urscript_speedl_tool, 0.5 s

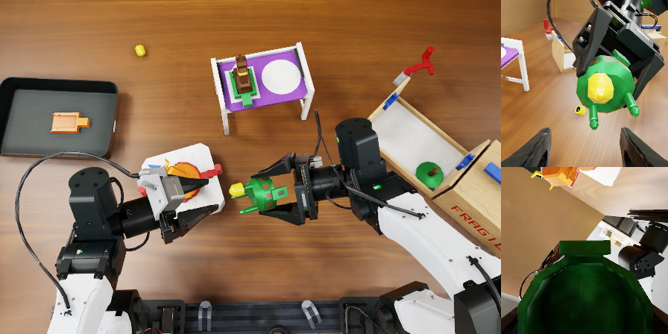R 20 724 182, -96 26 -10, 22 49 -84, 64. L -76 707 173, 92 20 35, 37 -10 -92, 47. Camera 903, 0 95 30, 100 0 0

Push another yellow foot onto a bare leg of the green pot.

speedl(in_tool([0.000, 0.003, 0.022, -0.12, -0.02, -0.06]), a=5) # right
rq_move(117) # right
speedl(in_tool([-0.001, -0.114, 0.002, 0.45, -0.12, -0.21]), a=5) # left
rq_move(128) # left
